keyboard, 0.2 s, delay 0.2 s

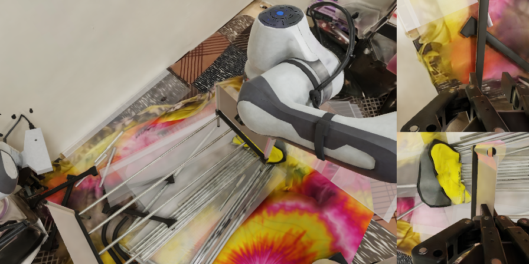R 152 618 333, 7 100 -2, -79 4 -61, 2. L -491 785 207, 0 100 0, 48 0 -88, 35. Camera 890, 0 90 44, 100 0 0

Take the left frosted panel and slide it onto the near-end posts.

R> d1 f5 x2
